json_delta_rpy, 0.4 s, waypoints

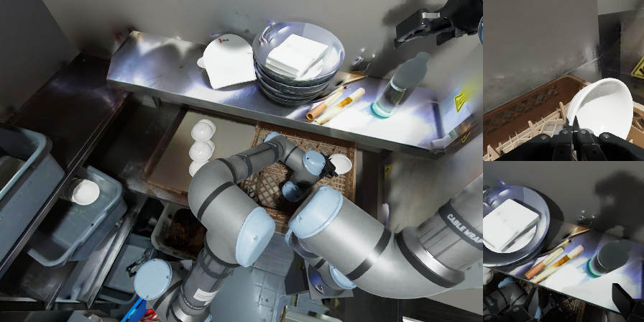R 373 -356 746, 51 -1 -86, 2 -100 3, 87. L 446 -376 144, 63 -70 -35, -78 -60 -19, 4. Camera -86 38 1063, 51 -3 -86, -5 -100 0

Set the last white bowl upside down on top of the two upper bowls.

{"left": {"position": {"x": -4.3, "y": 59.3, "z": 85.2}, "rotation": {"roll": 7.2, "pitch": -10.8, "yaw": 3.0}, "grip": 0.00}}
